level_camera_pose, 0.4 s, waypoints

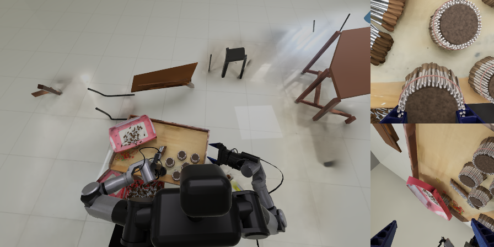R 166 1024 321, -65 55 52, -7 64 -76, 87. L -162 1159 218, 15 96 22, 98 -11 -17, 48. Camera 1240, 1 89 45, 100 -1 0
R541756330435555552493564424087 L460790304515596522598489483048

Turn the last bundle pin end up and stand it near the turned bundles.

R542756330435555552493564424088 L460802303504597522599500483037
